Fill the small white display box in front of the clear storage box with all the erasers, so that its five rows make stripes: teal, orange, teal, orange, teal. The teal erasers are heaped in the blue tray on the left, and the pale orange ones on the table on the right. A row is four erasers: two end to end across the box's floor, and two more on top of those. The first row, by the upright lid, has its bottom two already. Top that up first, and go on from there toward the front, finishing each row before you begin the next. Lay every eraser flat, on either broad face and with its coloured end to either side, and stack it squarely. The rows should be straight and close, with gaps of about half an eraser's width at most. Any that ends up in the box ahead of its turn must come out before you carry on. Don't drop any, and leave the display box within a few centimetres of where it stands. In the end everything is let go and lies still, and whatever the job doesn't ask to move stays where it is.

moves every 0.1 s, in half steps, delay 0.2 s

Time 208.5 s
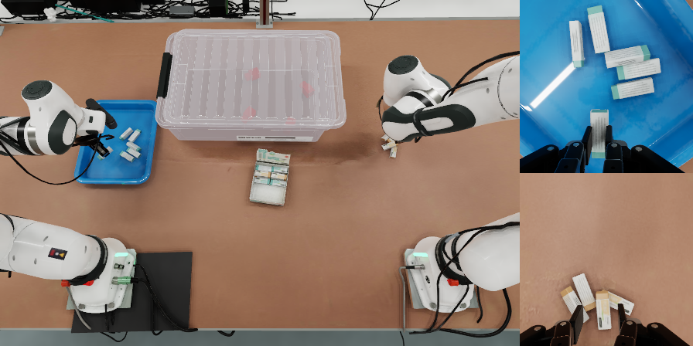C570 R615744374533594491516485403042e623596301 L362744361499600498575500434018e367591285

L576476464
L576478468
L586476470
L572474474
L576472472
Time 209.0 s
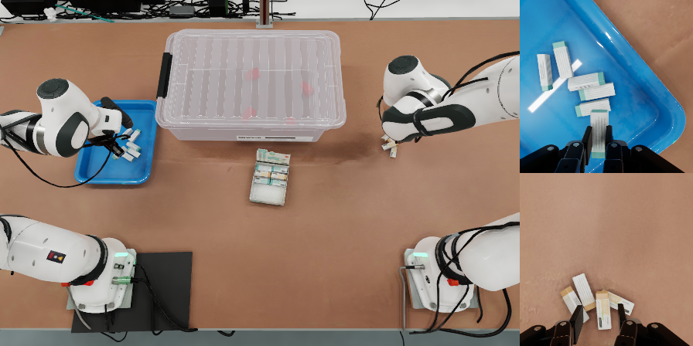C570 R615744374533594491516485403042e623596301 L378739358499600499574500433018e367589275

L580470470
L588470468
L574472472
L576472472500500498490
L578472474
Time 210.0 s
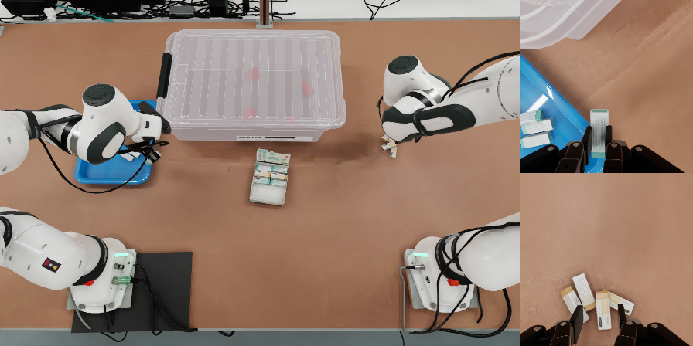C570 R615744374533594491516485403042e623596301 L408735351500600500573500431018e370589272

L574480482498510502490
L578486482498510502490
L582492482496512502490
L592496480496514502490
L578500484494512502490
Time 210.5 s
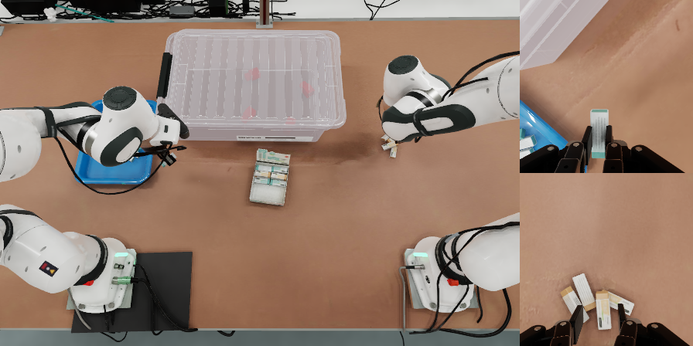C570 R615744374533594491516485403042e623596301 L422731348500600502568501426018e372589271

L582502484494512502490
L586504484494512502490
L594504484494514502490
L580504484494512502490
L584506484494512502490
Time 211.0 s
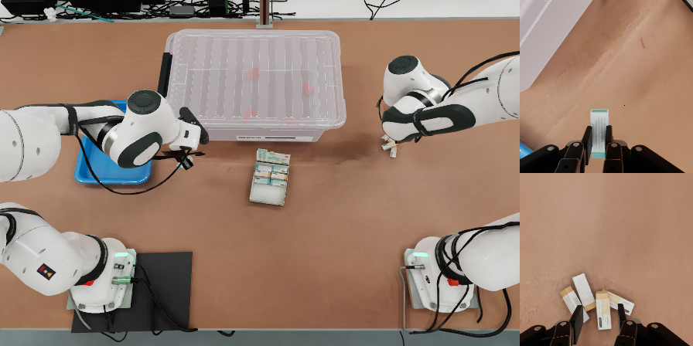C570 R615744374533594491516485403042e623596301 L436731345500600502561501421018e376589275

L586508482496512502490
L596508480496514502490
L580508484496512504490
L582510486496514504490
L584512488498518504490
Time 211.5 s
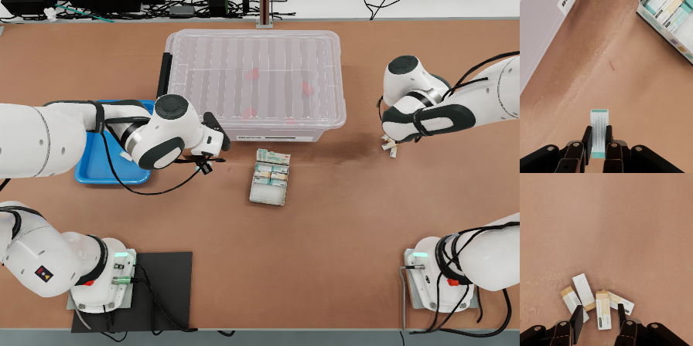C570 R615744374533594491516485403042e623596301 L452732342501600501553501415018e383591280

L592512488504520504490
L598514486510522504490
L588514488510518502490
L592516488514520500490
L594518492518522498490
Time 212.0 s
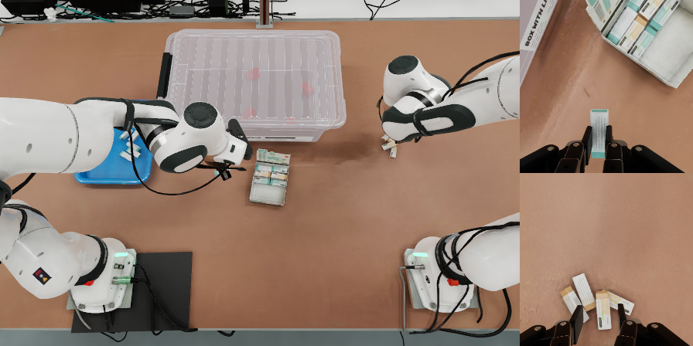C570 R615744374533594491516485403042e623596301 L467733339501600503544503410018e390593285

L578514496516518498490
L580516492518520500490
L582518494520522500490
L582518496524524500490
L582520496524526500490
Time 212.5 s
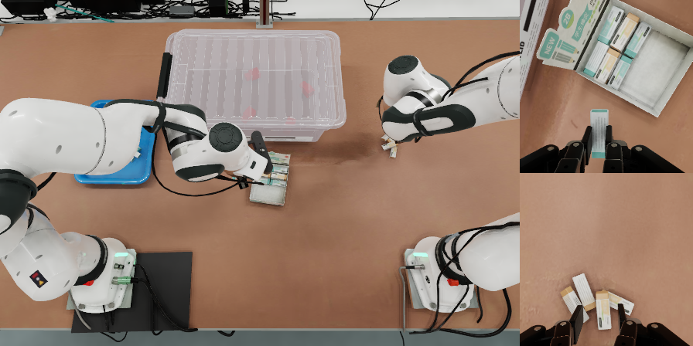C570 R615744374533594491516485403042e623596301 L481736337502599514532513406018e397596289

L574522498520526502490
L566522502514526502490
L548516506508520502490
L540516510506518504490
L534514512504520504490
